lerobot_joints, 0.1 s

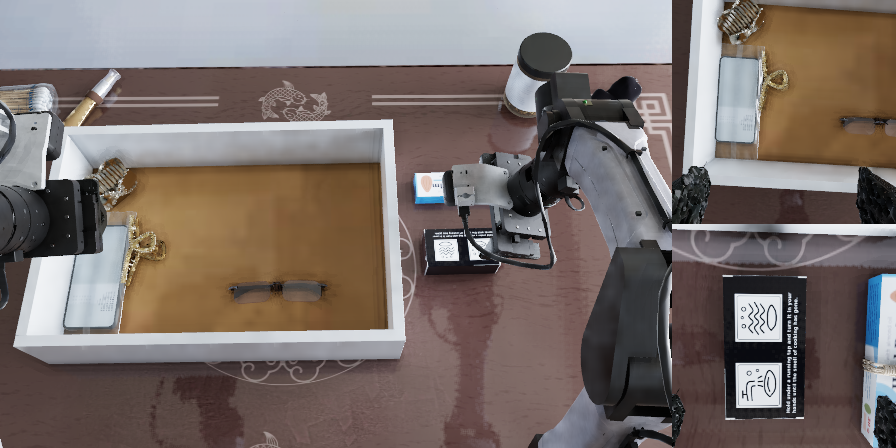R joints -5 105 79 -64 -20 -94, 341 -202 100, 5 34 -94, 100 -4 3, 93. L joints 12 78 99 -86 6 10, 272 273 309, 43 -1 -90, 1 -100 1, 74. Camera -4 -1 860, 42 0 -91, -5 -100 -2
{"right_j1.pos": -5.5, "right_j2.pos": 104.6, "right_j3.pos": 79.0, "right_j4.pos": -63.6, "right_j5.pos": -20.4, "right_j6.pos": -93.8, "right_grip.pos": 99, "left_j1.pos": 12.4, "left_j2.pos": 77.8, "left_j3.pos": 98.8, "left_j4.pos": -85.6, "left_j5.pos": 5.9, "left_j6.pos": 9.8, "left_grip.pos": 79}

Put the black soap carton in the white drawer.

{"right_j1.pos": -7.1, "right_j2.pos": 105.4, "right_j3.pos": 81.0, "right_j4.pos": -68.0, "right_j5.pos": -19.9, "right_j6.pos": -96.0, "right_grip.pos": 100, "left_j1.pos": 12.4, "left_j2.pos": 77.8, "left_j3.pos": 98.8, "left_j4.pos": -85.6, "left_j5.pos": 5.9, "left_j6.pos": 9.8, "left_grip.pos": 79}
